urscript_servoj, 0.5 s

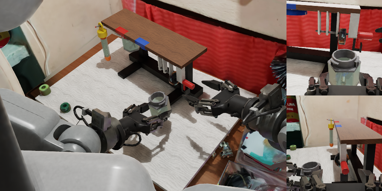R joints 24 -9 -81 121 72 7 -19, 462 -200 168, 67 70 -26, 72 -69 0, 72. L joints 154 63 -88 -122 -88 -18 -59, 459 -106 98, 77 -54 -33, -55 -83 8, 60. Camera -123 -199 736, 69 16 -70, 12 -99 -12
servoj([0.4242, -0.1519, -1.4101, 2.1151, 1.2560, 0.1265, -0.3284]) # right
rq_move(49) # right
servoj([2.6958, 1.0915, -1.5317, -2.1230, -1.5376, -0.3074, -1.0326]) # left
rq_move(85) # left

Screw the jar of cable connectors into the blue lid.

rq_move(48) # right
servoj([2.7055, 0.8450, -1.6007, -1.9873, -1.4883, -0.2367, -0.5214]) # left
rq_move(106) # left
